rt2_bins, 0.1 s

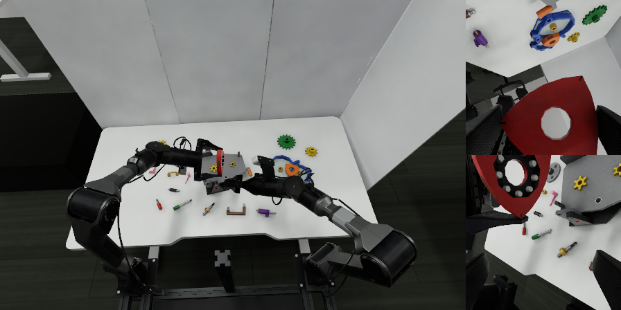R 233 -53 221, 40 73 -56, 26 -67 -69, 97. L 314 16 227, 10 -89 -45, 92 -9 38, 86. Camera -154 -43 970, 56 1 -83, -2 -100 -2

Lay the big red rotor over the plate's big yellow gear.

0 130 118 119 110 108 131 7 126 129 121 140 112 114 140
